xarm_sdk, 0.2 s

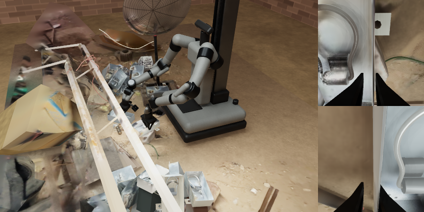R 487 -274 34, 14 -14 -98, 71 70 0, 16. L 390 63 106, 0 1 -100, -34 94 1, 16. Camera 832 1502 1317, -28 -78 -56, -94 34 0
right.set_servo_cartesian([487.2, -273.7, 34.3, 180.0, 11.6, 134.4])
right.set_gripper_position(152)
left.set_servo_cartesian([389.8, 62.8, 106.5, 179.4, 0.0, -160.2])
left.set_gripper_position(150)

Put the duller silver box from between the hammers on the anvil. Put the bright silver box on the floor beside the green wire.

right.set_servo_cartesian([488.4, -270.5, 35.6, 179.9, 11.5, 135.0])
right.set_gripper_position(0)
left.set_servo_cartesian([387.5, 61.9, 104.0, 179.6, -0.5, -159.8])
left.set_gripper_position(0)
